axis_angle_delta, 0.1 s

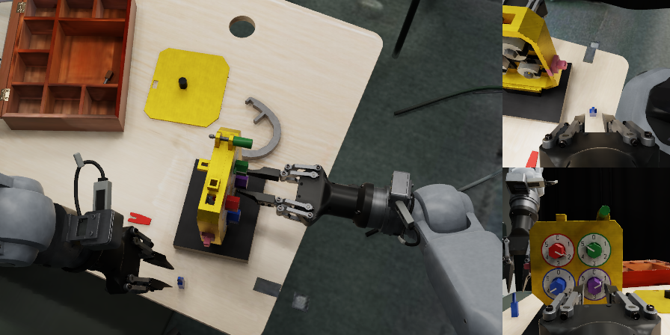R 441 187 81, -21 98 1, 98 21 0, 31. L 268 238 55, 18 -47 -87, -93 -36 0, 27. Camera 108 33 1015, 35 15 -92, 40 -92 0

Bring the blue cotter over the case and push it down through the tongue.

right position: 0.0 0.0 0.0; rotation: -0.03 0.83 0.55 0.1; gripper: 3.2
left position: 0.1 -0.3 -0.6; rotation: -0.17 0.45 -0.88 1.1; gripper: 2.8
